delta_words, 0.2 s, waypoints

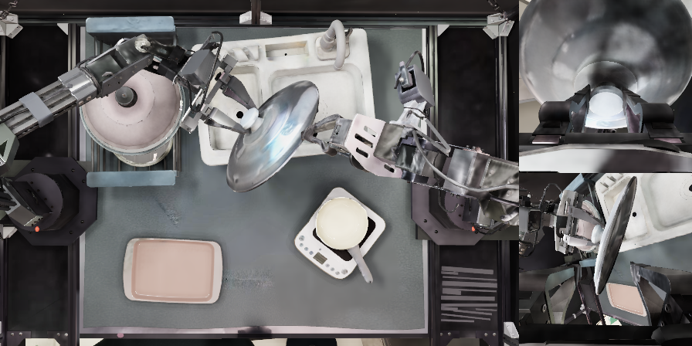R 95 598 59, -61 75 27, 70 67 -25, 54. L -13 702 106, 83 19 -52, 48 21 85, 32. Camera 959, 1 100 2, 100 -1 0

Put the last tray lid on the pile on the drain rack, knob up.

R right 18 down 15 away 48 tipaway 2 ccw 7 tipright 7 open 1 L left 32 up 3 away 15 tipaway 3 cw 3 tipleft 17 close 32
